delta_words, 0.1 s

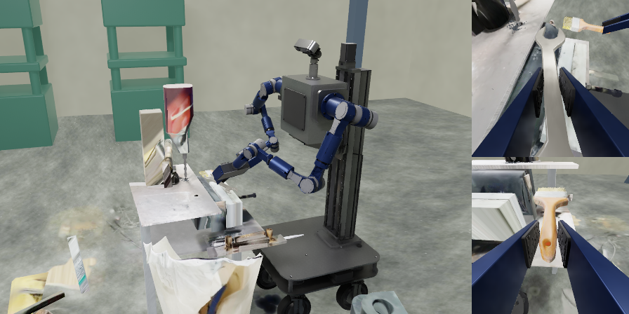R -35 863 2152, -82 45 -35, -40 0 92, 23. L -74 784 1818, -42 67 61, 82 0 57, 20. Camera 993, 0 34 94, 100 0 0

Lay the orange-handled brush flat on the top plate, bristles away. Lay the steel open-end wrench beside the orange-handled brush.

R right 2 up 29 near 15 ccw 1 tipleft 1 close 23 L left 17 up 6 near 19 ccw 9 close 20
